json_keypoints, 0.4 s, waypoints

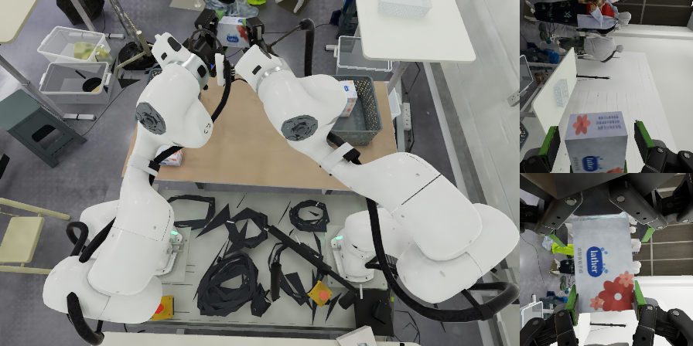R 393 31 581, 92 36 -15, 15 1 99, 55. L 408 96 577, 94 -31 -14, 15 1 99, 81. Camera -221 -24 1069, 42 2 -91, 4 -100 0
{"right": {"points": [281.9, -12.1, 598.3, 386.9, 30.2, 543.8, 398.3, 31.1, 617.7]}, "left": {"points": [295.2, 132.8, 593.9, 415.7, 96.2, 627.0, 400.5, 95.6, 527.0]}}

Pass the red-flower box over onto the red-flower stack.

{"right": {"points": [282.0, -11.8, 598.3, 390.0, 30.8, 563.4, 395.4, 31.2, 598.2]}, "left": {"points": [294.1, 134.7, 593.9, 414.7, 98.4, 627.4, 399.5, 97.2, 527.0]}}
